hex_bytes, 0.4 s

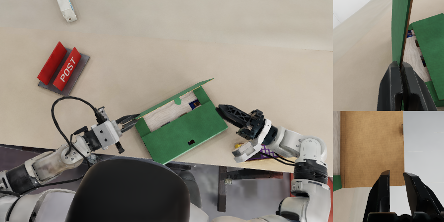R 132 540 169, -86 -2 51, 1 -100 -2, 17. L -77 580 159, 80 26 55, 45 35 -82, 2. Camera 684, 0 96 29, 100 0 0

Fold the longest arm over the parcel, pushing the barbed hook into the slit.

7D761E6EE93974584FFFF79388870D83783BA7EFFF
